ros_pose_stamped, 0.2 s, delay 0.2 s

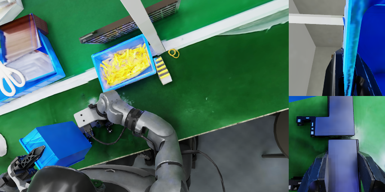R 169 160 13, -34 56 -75, 87 49 -2, 35. L 91 212 237, 70 -72 2, 0 -3 -100, 3. Camera 177 -206 854, 9 22 -97, 3 -97 -22
right_pose: {position: {x: 0.1688, y: 0.1602, z: 0.0132}, orientation: {x: -0.474, y: -0.807, z: -0.168, w: 0.310}}
right_gripper: {position: 0.0355}
left_pose: {position: {x: 0.0907, y: 0.2119, z: 0.2370}, orientation: {x: -0.270, y: 0.645, z: -0.665, w: 0.262}}
left_gripper: {position: 0.0028}

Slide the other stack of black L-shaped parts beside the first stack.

right_pose: {position: {x: 0.1687, y: 0.1645, z: 0.0128}, orientation: {x: -0.467, y: -0.810, z: -0.174, w: 0.307}}
right_gripper: {position: 0.0281}
left_pose: {position: {x: 0.0901, y: 0.2161, z: 0.2375}, orientation: {x: -0.285, y: 0.639, z: -0.664, w: 0.265}}
left_gripper: {position: 0.0000}
